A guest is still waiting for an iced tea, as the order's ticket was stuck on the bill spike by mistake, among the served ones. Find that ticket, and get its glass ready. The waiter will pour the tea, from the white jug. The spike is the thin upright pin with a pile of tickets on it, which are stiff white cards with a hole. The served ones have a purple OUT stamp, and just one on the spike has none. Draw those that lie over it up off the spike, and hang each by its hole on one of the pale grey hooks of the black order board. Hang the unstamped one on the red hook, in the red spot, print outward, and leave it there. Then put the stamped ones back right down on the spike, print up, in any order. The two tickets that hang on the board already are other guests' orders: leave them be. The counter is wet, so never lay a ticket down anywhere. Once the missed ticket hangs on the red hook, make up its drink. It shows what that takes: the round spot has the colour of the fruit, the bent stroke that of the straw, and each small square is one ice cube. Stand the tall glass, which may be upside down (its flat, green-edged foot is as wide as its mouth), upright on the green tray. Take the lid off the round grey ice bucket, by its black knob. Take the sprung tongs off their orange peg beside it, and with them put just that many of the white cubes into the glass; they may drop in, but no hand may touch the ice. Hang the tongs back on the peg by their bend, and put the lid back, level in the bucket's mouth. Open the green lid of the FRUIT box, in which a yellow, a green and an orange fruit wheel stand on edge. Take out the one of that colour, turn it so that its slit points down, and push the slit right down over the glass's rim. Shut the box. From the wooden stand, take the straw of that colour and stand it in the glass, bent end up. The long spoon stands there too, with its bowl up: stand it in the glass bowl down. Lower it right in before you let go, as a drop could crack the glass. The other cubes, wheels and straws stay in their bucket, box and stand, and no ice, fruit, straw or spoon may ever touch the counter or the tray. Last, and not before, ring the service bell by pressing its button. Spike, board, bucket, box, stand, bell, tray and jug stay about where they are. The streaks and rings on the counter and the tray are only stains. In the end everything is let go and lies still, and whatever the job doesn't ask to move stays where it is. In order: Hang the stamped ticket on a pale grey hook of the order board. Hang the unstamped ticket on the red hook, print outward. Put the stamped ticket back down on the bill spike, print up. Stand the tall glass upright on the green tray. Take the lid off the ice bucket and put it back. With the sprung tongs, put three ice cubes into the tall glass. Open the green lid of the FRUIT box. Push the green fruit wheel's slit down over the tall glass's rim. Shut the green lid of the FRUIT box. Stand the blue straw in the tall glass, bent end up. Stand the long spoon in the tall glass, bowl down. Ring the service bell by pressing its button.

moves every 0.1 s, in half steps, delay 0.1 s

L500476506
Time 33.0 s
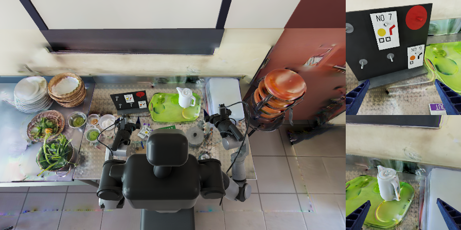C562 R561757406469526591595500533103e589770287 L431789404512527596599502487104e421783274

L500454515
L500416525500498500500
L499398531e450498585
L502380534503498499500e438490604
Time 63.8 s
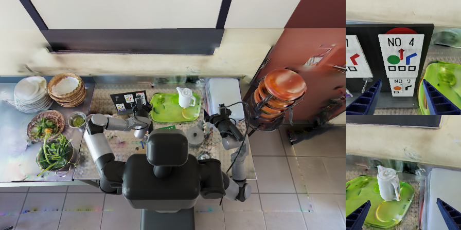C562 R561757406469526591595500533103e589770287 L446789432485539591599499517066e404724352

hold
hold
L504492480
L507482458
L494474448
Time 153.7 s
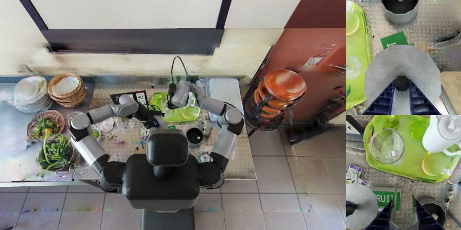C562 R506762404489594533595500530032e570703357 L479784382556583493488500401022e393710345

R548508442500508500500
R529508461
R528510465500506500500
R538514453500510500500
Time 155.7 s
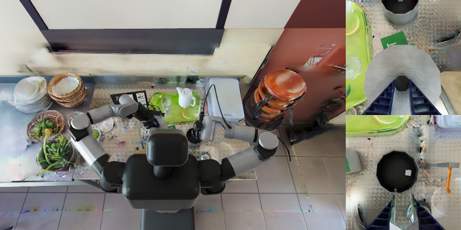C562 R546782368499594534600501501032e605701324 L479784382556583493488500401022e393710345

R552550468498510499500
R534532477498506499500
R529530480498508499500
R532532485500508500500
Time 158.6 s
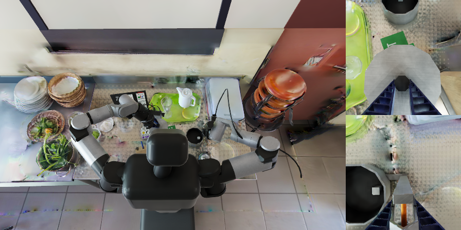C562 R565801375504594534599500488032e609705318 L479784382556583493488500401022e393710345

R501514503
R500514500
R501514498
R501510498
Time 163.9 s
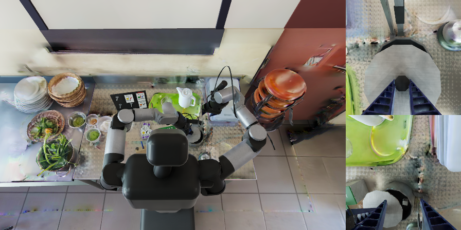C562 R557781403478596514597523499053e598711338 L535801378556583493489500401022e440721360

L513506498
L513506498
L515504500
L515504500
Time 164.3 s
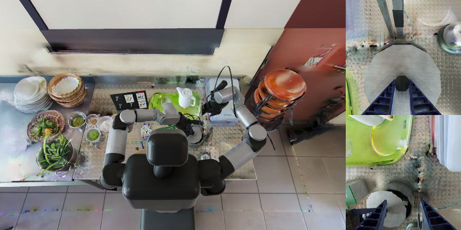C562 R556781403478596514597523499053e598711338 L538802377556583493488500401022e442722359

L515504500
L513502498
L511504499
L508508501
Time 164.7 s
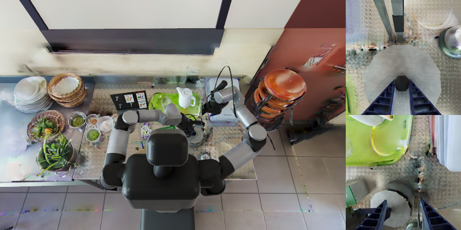C562 R556781403478596514597523499053e598711338 L540803377556583493488500401022e445723359

L506512500
L506512500
L504512499
L502514501
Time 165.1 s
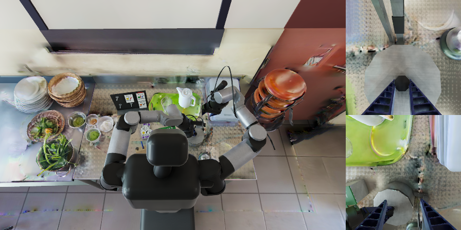C562 R556781403478596514597523499053e598711338 L542805377556583493488500401022e446724359

L498516499
L498516499
L500510500
L500500500
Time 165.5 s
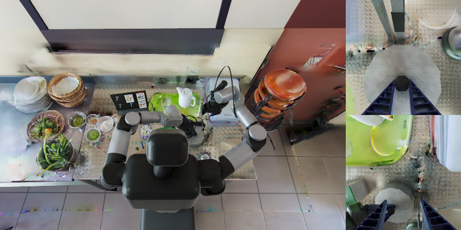C562 R556781403478596514597523499053e598711338 L542807377556583493488500401022e447726358

hold
L498498499
hold
L500500500500500500526
L500500500500500500526
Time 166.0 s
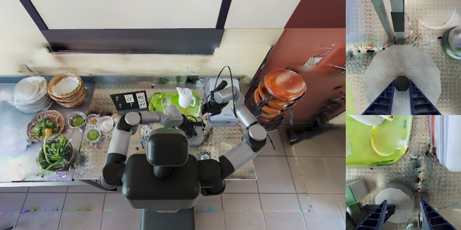C562 R556781403478596514597523499053e598711338 L542807377556583493488500401025e447726358

L500500500500500500518
hold
hold
hold
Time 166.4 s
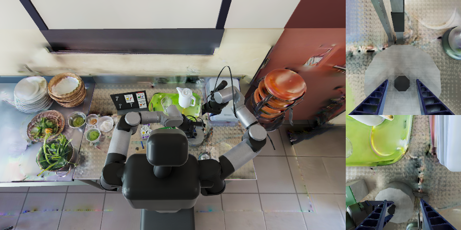C562 R556781403478596514597523499053e598711338 L542807377556583493488500401046e446725358

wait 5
R483504493499498502500 L485480501
R469508484499496504500 L472460504
R461510479499494504500 L457450509502496494500
R462508480499494504500 L449454509502494488500
R462508482499494504500 L442458511502492488500
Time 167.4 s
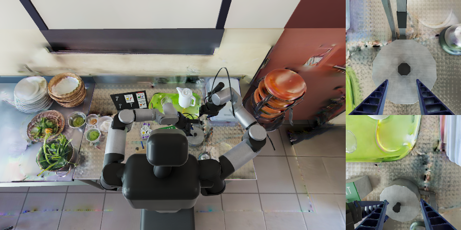C562 R551783400475596513597525501053e598712338 L535800379558581495491501400046e439721360

R478506489 L465476504500496494500
R475506486499498504500 L467476506501496492500
R464508480499496504500 L453470510500492485500
R457510476499494504500 L438464518501488484500
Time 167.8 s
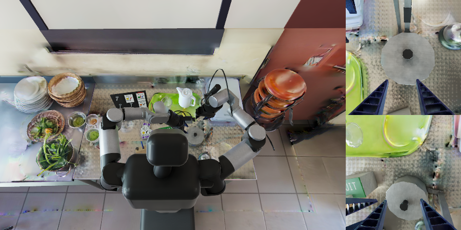C562 R545784396473596511596527504053e598713338 L526793381564577499495503400046e425718359

R471508485 L461478504501494490500
R471510485499496504500 L462476507501494490514
R462510482499496504500 L450468511502492488514
R453512475497494503500 L437466520502488486508
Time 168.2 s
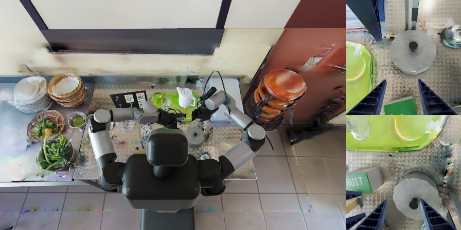C562 R538786393470595509595529506053e597714339 L516788384570571504502504400055e411717356

R469508484 L462478507501494490500
R469506484499496504500 L462478507499494489500
R464508482501496504500e497518503 L452468512500490485500
R455512475498494506500e494524506 L437464520503488484500
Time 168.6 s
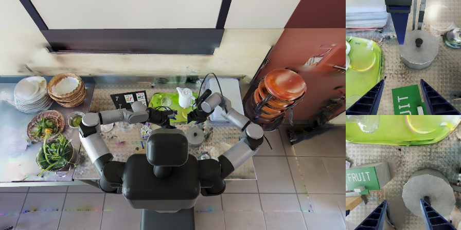C562 R531787389468594507595531509053e596715340 L507782387576564509508505400059e399716350

R470506482499496504500 L460476508501494490500
R469506484499496504500 L461476511501492490500
R462508482499496504500 L452468512502490486500
R453512477499494504500 L438466518501488484500
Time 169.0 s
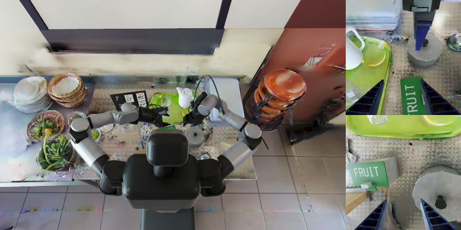C562 R524789385465594505593534511053e595718341 L497776390581557515515505401059e389717343

R469508484 L459478510499494489500
R469506484499496504500 L458478512501492490500
R462508482499496504500 L449468515502490486500
R453510475498494506500 L437466520502488486500
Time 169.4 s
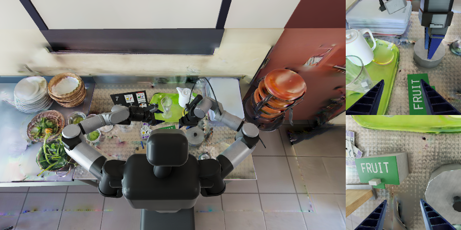C562 R516791381463593503592536514053e593720343 L487770393585549521521505402059e382719335

R470506482499496504500 L458478512501492492500
R473508485499496504500 L458478514501492490514
R464512482499496504500 L449468515502492486514
R457514476499494504500 L435466521500488485508
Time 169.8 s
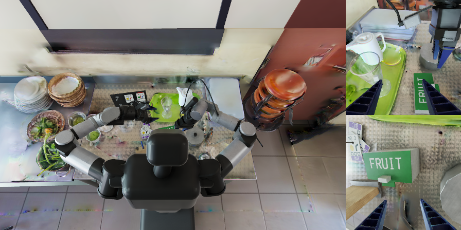C562 R509792377460592500590539517053e590723345 L477764396587541526527504404068e376720327

R472508483 L456478513501490490500
R476508488499498502500 L458480514501492490500
R476510490499498502500 L457474511502492488500
R475512488e487522506 L453474516501490490500
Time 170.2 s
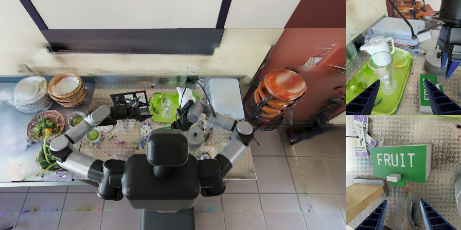C562 R503795374459591498589541519053e588725347 L468758399589533532534503406072e373721321

R480510491499498502500e491520503 L463482511501494492500
R485506493 L472486508500496494500
R490508499 L477488507499496496500
R490510499 L479490506501496496500
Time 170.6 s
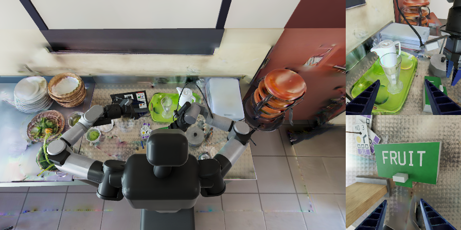C562 R500796372458591497589542520053e586728348 L461754401589528536538501407072e371721317

R492510498 L482492505
R494510498 L486494504499498497500
R494510498499500502500 L488492505501498496500
R494508500 L488492505501496496500
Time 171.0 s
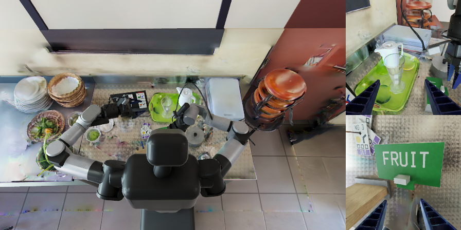C562 R498798372458591497589542520053e585729349 L458753402589526538539500408072e370721315

R494508500 L489494503
R494506500 L489494501
R498504499 L494496500
hold
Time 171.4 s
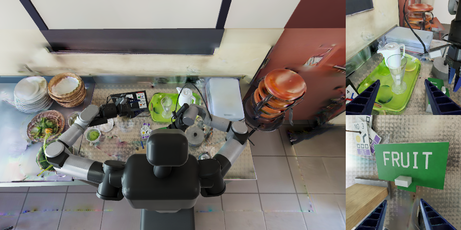C562 R497800372457590497588542520053e584730349 L456752403588525539541500409072e370721314

hold
hold
R492516504
R486530506
R489524501
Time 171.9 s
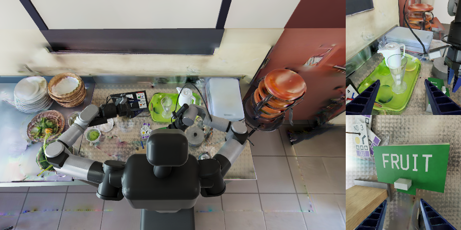C562 R496802372457590497588542520053e583731349 L455751403588525539541500409072e370721314

R491520501
R489522501
R488522498
R494514500
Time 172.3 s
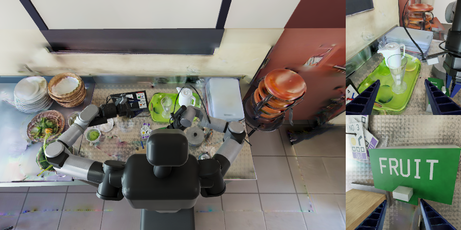C562 R494806372457590497588542520053e581734350 L455751403588525539541500409072e370720314

R494512500
R494512500
R492514498
R494514500
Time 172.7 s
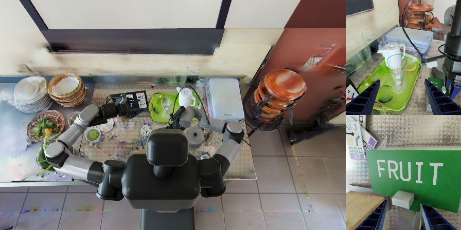C562 R493809372457590497588542520053e580735350 L455751403588525540541500409072e370720314

R494512498
R496508499
R498504499
hold
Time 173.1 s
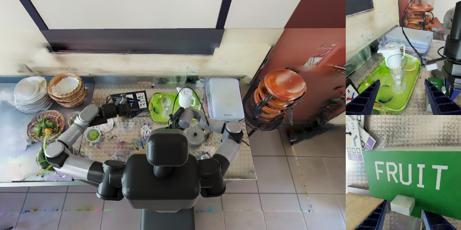C562 R492811372457590497588542520053e579736350 L455751403588525540541500409072e370720314

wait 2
R498490499
R500478500
R499458504
R499448508
